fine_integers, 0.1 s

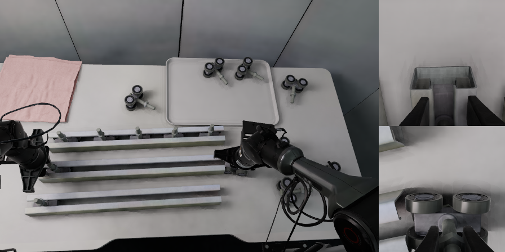R 272 -198 65, 14 -4 -99, -16 -99 2, 18. L 263 347 54, -1 0 -100, 100 3 -1, 30. Camera 28 22 843, 42 -9 -90, -3 -100 9
27153,-19835,6518,30921,-2430,2151,1795,26301,34737,5427,-21800,-22547,94,2965

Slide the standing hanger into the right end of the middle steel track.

27364,-19048,6726,31024,-233,2222,1460,25937,34645,4326,-21744,-22437,352,3022
